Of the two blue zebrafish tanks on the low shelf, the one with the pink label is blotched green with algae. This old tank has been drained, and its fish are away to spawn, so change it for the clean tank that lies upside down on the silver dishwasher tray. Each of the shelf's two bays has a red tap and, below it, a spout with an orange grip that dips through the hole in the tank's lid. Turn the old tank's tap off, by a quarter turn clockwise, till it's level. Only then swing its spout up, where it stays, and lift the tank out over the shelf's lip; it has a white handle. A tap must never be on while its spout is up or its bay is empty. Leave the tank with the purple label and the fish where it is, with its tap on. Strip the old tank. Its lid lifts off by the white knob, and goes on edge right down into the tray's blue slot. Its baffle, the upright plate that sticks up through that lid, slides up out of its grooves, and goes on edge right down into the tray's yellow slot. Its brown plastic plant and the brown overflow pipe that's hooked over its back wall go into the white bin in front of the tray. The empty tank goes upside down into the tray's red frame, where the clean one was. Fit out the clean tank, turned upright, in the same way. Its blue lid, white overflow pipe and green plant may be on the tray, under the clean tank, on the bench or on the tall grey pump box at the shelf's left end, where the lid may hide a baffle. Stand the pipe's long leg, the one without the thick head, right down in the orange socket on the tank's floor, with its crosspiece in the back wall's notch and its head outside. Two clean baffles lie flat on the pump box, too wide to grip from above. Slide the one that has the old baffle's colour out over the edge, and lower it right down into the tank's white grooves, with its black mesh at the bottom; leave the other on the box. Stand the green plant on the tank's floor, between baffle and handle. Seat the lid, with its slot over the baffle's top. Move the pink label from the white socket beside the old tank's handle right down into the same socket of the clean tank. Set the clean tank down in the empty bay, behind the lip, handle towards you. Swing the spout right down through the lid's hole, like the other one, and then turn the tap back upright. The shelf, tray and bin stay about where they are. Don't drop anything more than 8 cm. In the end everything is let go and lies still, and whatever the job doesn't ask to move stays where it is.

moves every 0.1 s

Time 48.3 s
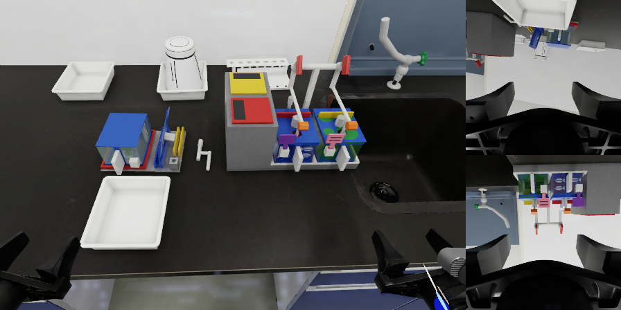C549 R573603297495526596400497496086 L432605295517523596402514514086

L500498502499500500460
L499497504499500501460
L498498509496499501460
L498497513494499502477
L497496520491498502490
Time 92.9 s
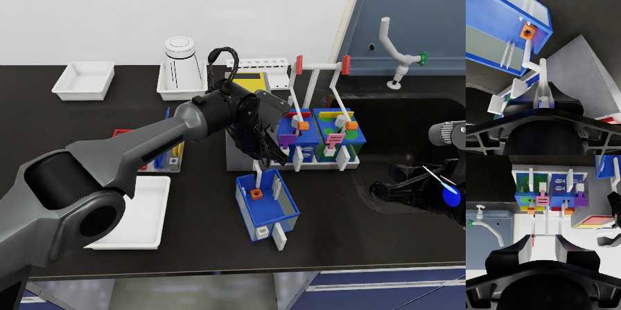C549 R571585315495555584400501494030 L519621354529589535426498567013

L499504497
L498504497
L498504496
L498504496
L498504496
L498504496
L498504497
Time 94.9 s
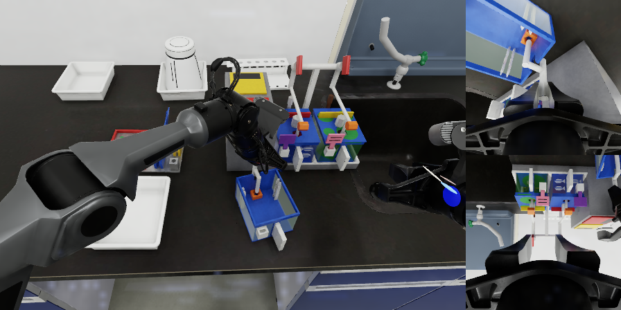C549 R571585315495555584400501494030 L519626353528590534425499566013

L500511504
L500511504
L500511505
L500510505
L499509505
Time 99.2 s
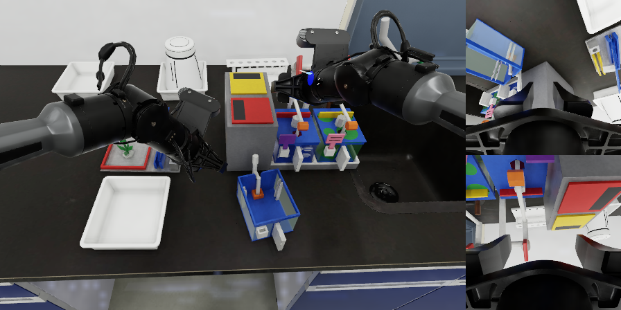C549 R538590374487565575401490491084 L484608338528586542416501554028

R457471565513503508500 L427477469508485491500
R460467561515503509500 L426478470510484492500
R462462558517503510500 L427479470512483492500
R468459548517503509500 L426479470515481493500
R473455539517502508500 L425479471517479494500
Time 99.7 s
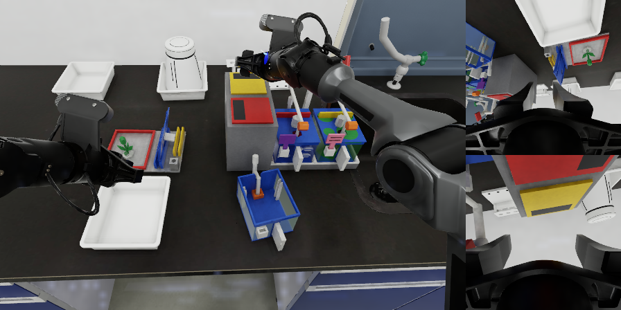C549 R523593401484555582402481494084 L453598326525575561406503534028

R482452524515502506500 L430479472518479495500
R489449512514501505500 L435480474518479497500
R498449501511501503500 L454484480514484498500
R503450496509501502500 L469487487511488499500
R504448493509500501500 L487493493506494499500
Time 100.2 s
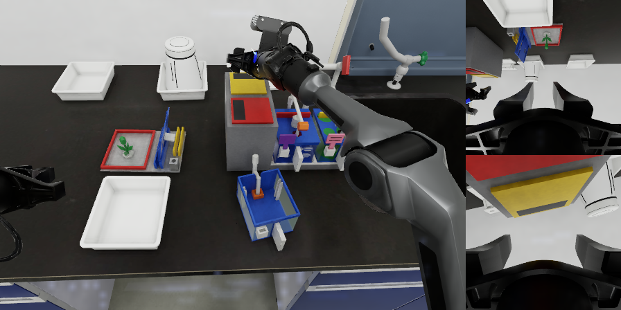C549 R518596410484550585403477495084 L427588314507555583400502507028

R504446492509500501500 L496497496502498499500
R504446492509500501500
R504446492509500501500 L501505503
R504446492509500501500 L502506505497500499500
R504446492509500501500 L503506506497500499500
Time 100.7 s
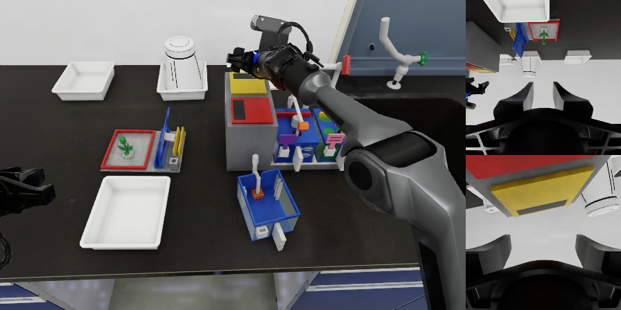C549 R518595410484549586403477495084 L426586312506553585400502505028

R503449492508500502500 L503506506497501499500
R502456493507500502500 L503506506
R501468494505500502500 L502504506
R500483496 L501503505
R499495498 L500500504
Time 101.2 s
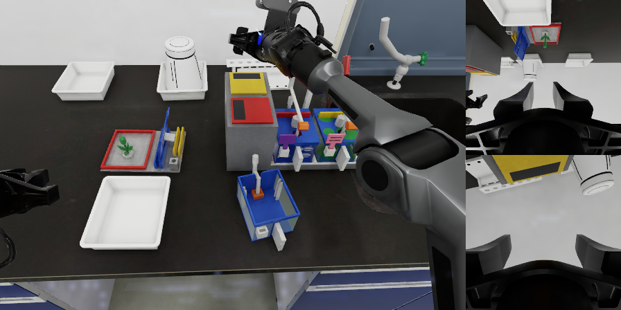C549 R519582409483542589403476493084 L427587312507555583400503506028

R499502499 L500498503
R499503499 L500497502
R499502500 L500497501
L500498501
hold
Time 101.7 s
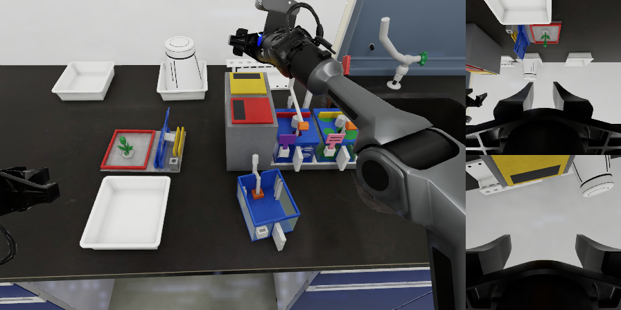C549 R519583409483543589403476493084 L427587313507554584400503506028

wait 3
R498509502499500500500
R497519504498500500500
R498530505496500500500
R499540506495500499500
R501546506493501498500
R503547506493501498500
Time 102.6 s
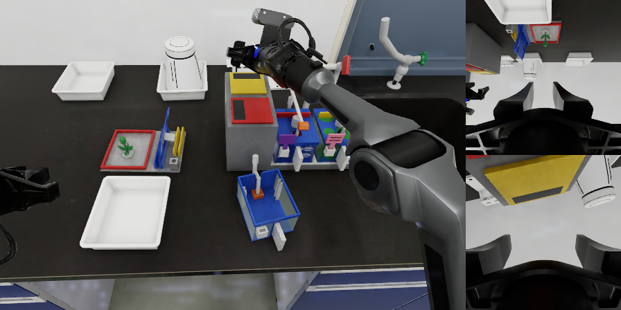C549 R518593410483546587403476494084 L427587313507554584400503506028

R503540505494501498500
R503533504495501499500
R504518502497501499500
R504506500
R504502500
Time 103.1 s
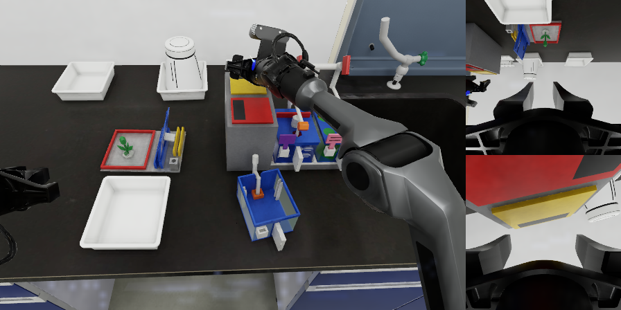C549 R517601411484550585403476495084 L427587313507554584400503506028

R504502500
R504503500
R504502500
R504502500
R504502500
R504502500
R504502500
R503502500
R503501500
R502501500
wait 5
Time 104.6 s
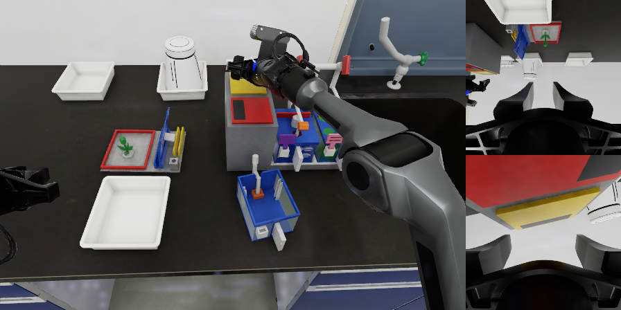C549 R518602410484551585403477496084 L427587313507554584400503506028

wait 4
R499500499
R499501497501499500500
R499503496
R498504497
R497508499
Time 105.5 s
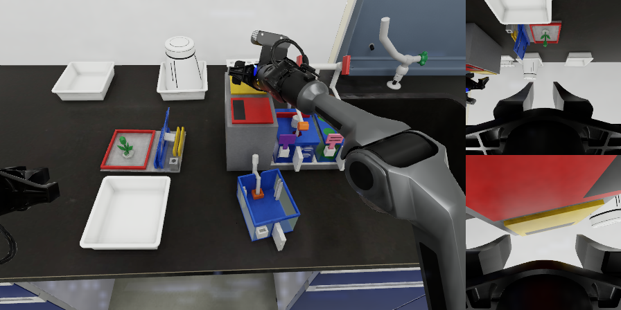C549 R519605409485552584403478497084 L427587313507554584400503506028

R496513500500499501500
R496513500
R496514500
R494513500499500500500 L505501506501503503500
R492512499 L510502512503507507500
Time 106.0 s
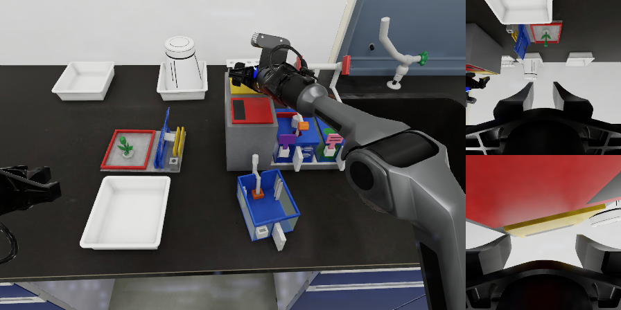C549 R519605409485550585403477496084 L427587313507554584400503507028

R489512498 L522501530507515514500
R485511498 L531501545511522520500
R483511498 L543503558515528527500
R480511497 L550502566520531531500
R479511497 L554501568524531532500
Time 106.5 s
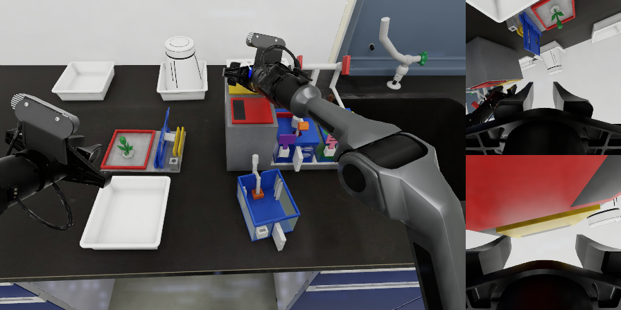C549 R516605410485549586403477496084 L442592335521547586413469538028

R479511497 L555498568527532532500
R479510496 L555495567531530531500
R479510496 L555491566533530529500
R479510496 L553488565537528529500
R479509496 L550484565540527527500
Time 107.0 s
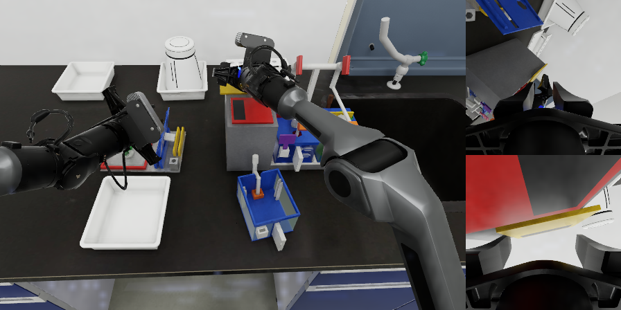C549 R510605410485549586403478496084 L462599362540530586452426548028

R482506496 L548479563543524525500
R484503496 L546475561545523523500
R493491497499500500500 L541472551543518519500
R502479499500500500500 L535469542539515516500
R504473497 L524468527530510510500
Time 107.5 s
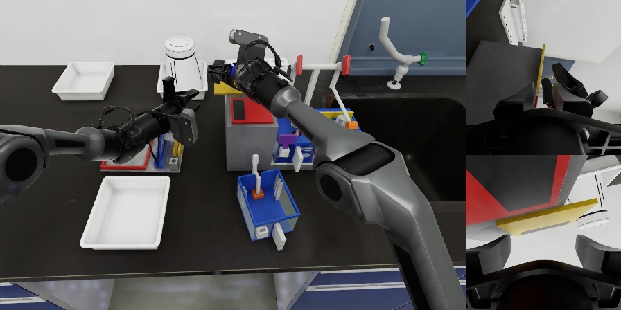C549 R507603409485551585403477497084 L483607389564505576496401510028

R505470495 L515465517522506505500
R514473484496499497500 L507468506513503500500
R522477474492498495500 L504470500507501497500
R529484463491496494500 L501465497505500496500
R532489458491495495500 L500459498506499496500
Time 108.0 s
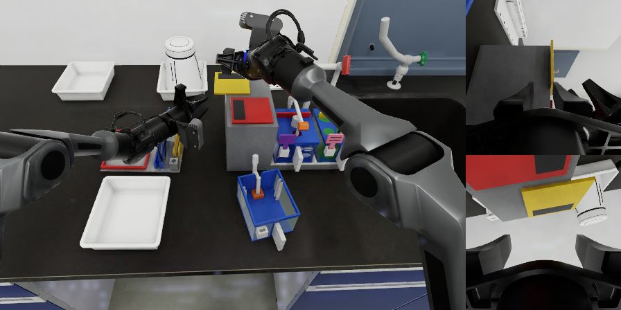C549 R514593400486559580402481497084 L487613392568503573502400503028

R534496453492495495500 L499454498507499496500
R534500451493495496500 L499454498507499496500
R535504448494495496500 L499454498507499495500
R536507446494495496500 L499454498506499495500
R539510442495496497500 L500457498506499495500
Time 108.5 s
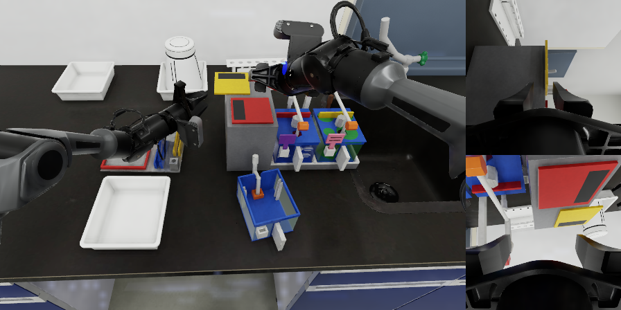C549 R531590376486567573401486493084 L487609392568501573501400500028

R541512440496496497500 L500465498505500496500
R543513438497497497500 L500478498503500497500
R543515438498497497500 L499491499
R543516438499498497500 L499498499
R542517439500499496500
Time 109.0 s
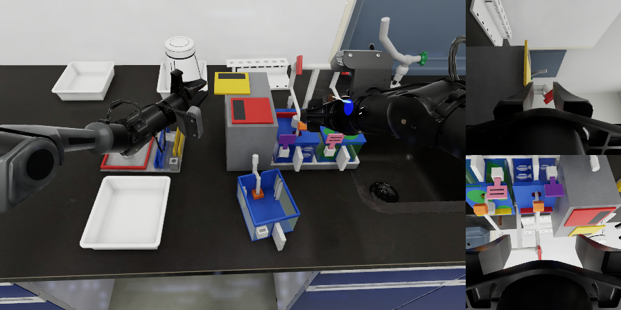C549 R551588347487567573401491490084 L487602392568496573498400496028

R543517438500501496500
R543518437500503496500
R539515444501504496500
R533514450502504496500
R522512466501503497500
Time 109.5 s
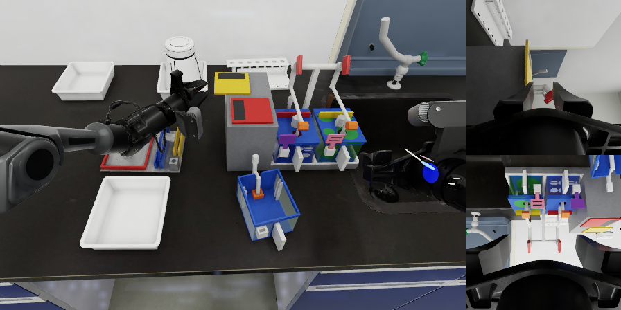C549 R569586320495558581400499494084 L487602392568496573498400497028

R514511478500502498500
R505507492499500499500
R500503499499499499500
R497507505497499500500
R496513508495500501500
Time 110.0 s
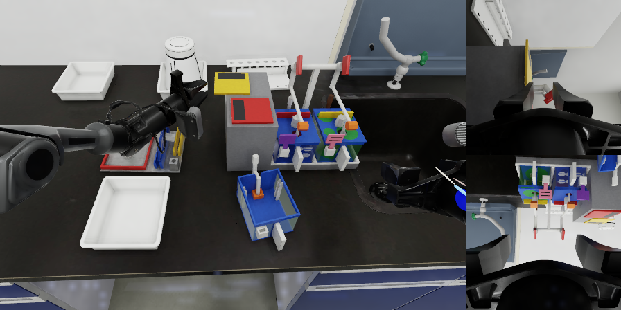C549 R572581313497551586400502495084 L487602392568496573498400497028

R496516510493499501500
R496517510492499502500
R495518511492499501500
R496518511492500502500
R497514509494500502500
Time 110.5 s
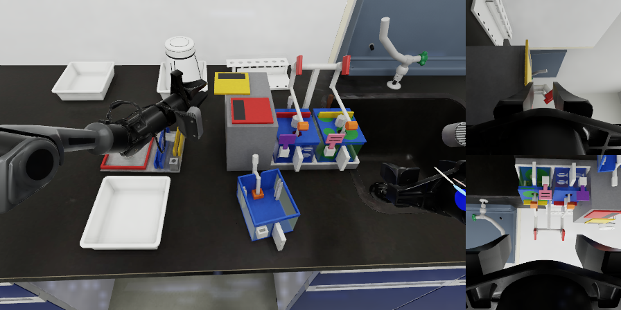C549 R572582313497552585400502496084 L487602392568496573498400497028

R497512508495500501500
R497508507497499500500
R498504505
R500501502
hold
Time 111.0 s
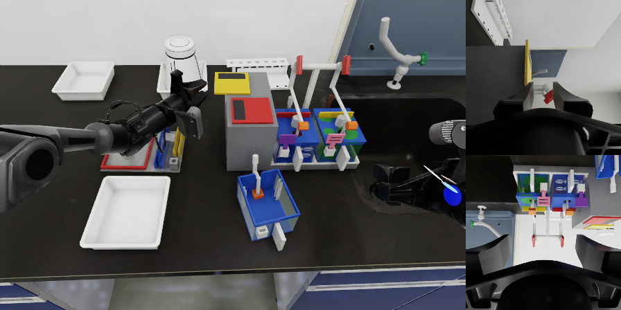C549 R571585315496555583400501495084 L487602392568496573498400497028

hold
hold
L506510504498501502500
L511520507495502503500
L516527512494503504500
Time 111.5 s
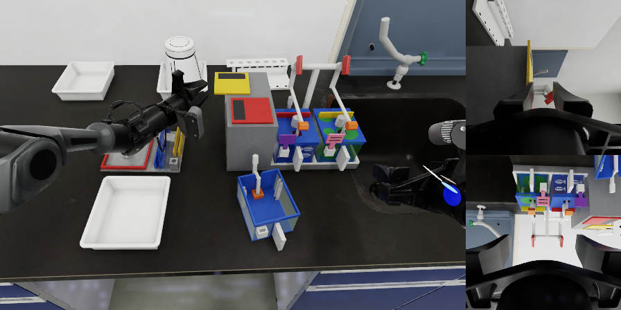C549 R571585315496555583400501494084 L488604393568497573498400499028

L520532514494503505500
L522523516496503504500
L521512518498502503500
L518505516
L515502513
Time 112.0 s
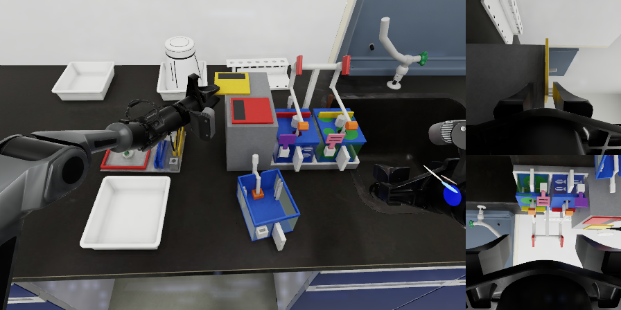C549 R571585315496555583400501494084 L495610399570502571500400503028

L509498508501500501500
L504495505502500500500
L501495502
L501496502
L501497502
L501496502
L501496502
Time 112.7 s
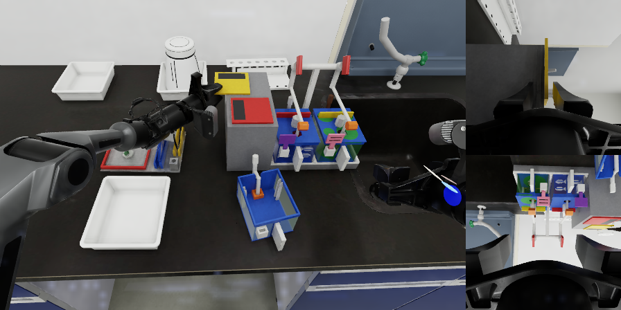C549 R571585315496555583400501494084 L496610400571501571500400502028

L501496502
L501497501
L501499501
hold
L500501500500500501472
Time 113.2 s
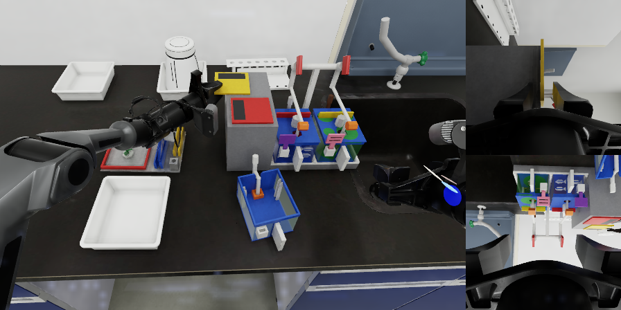C549 R571585315496555583400501494084 L496609401571500571500400501021

L500502500500500501472
L500502500499500501486
hold
hold
hold
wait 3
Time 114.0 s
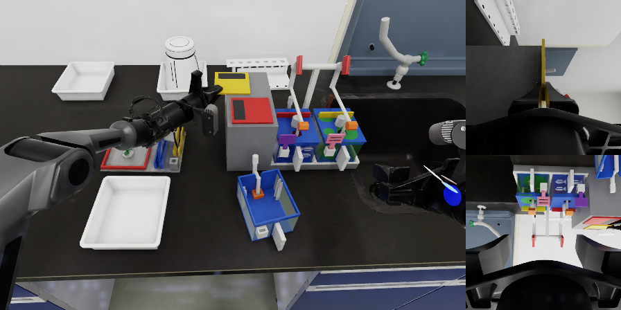C549 R571585315496555583400501494084 L496609401571501571500400501005

hold
hold
hold
L495493500500499500496
L490485501500498500496
L494477491495498499496
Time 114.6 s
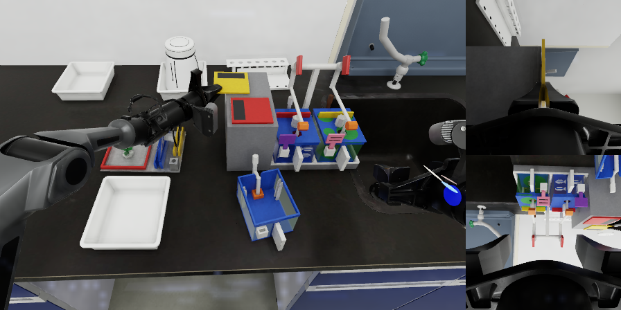C549 R571585315496555583400501494084 L495608401570503572502400503005

L498470482491498498496
L510466463481494494496
L521465447474490491496
L530471436468488489496
L533475433466486487496
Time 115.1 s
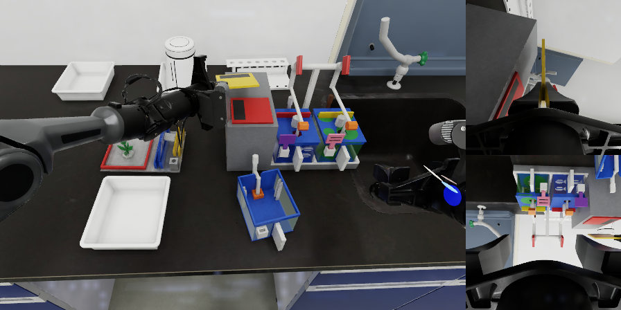C549 R571585315496555583400501494084 L501594383561522576493406533005

L530480436465488487496
L528484438465490488496
L522493447466493490496
L517501462474497493496
L518504461472501493496
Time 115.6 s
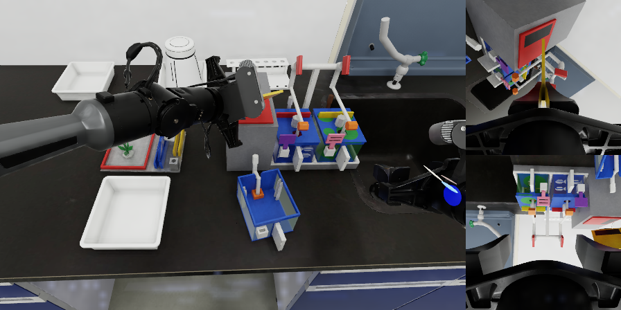C549 R571585315496555583400501494084 L510588359556548568474433569005

L519514460466502494496
L520523457460503496496
L515534460456503498496
L510545464454503501496
L506553472459503503496
